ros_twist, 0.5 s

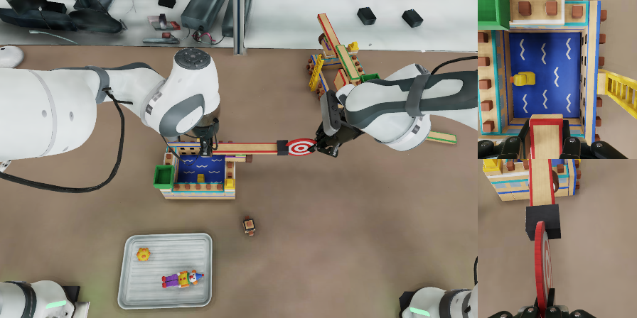R 444 -218 137, 0 48 -88, 100 -3 -1, 6. L 434 89 140, 0 -1 -100, 100 2 0, 32. Camera 11 -1 904, 45 0 -89, 2 -100 1

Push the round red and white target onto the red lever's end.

right_twist: {linear: {x: 0.000, y: 0.004, z: 0.000}, angular: {x: 0.00, y: 0.00, z: 0.00}}
right_gripper: {position: 0.000}
left_twist: {linear: {x: -0.001, y: 0.000, z: 0.000}, angular: {x: 0.00, y: 0.00, z: 0.00}}
left_gripper: {position: 0.000}
